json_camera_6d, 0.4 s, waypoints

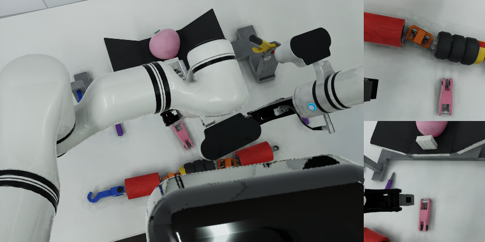R 127 -6 865, -56 19 81, 74 -32 59, 26. L -1 -12 877, -13 15 98, -88 43 -18, 31. Camera 922, 0 -37 -93
{"right": {"position": [0.127, -0.006, 0.865], "rotation": [-0.373, -0.927, -0.036, 0.740, -0.321, 0.592], "gripper": 0.026}, "left": {"position": [-0.001, -0.012, 0.877], "rotation": [0.453, 0.888, -0.075, -0.882, 0.435, -0.181], "gripper": 0.031}}

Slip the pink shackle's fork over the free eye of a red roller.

{"right": {"position": [0.126, -0.006, 0.865], "rotation": [-0.374, -0.927, -0.036, 0.739, -0.321, 0.592], "gripper": 0.026}, "left": {"position": [0.006, 0.007, 0.895], "rotation": [0.454, 0.888, -0.076, -0.882, 0.436, -0.178], "gripper": 0.032}}
